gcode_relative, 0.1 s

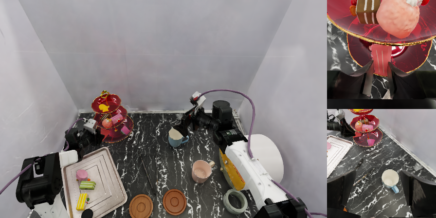R 424 -114 311, 60 77 -22, 79 -62 -1, 94. L 511 335 69, 87 -37 -34, -39 -92 1, 25. Camera -52 -33 857, 70 0 -71, 0 -100 0

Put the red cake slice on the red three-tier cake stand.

T1 G91 G1 X0.0 Y0.0 Z0.0 A0.0 B0.0 C0.0 S94.0
T2 G91 G1 X0.0 Y0.0 Z0.0 A-0.2 B0.1 C0.1 S62.2
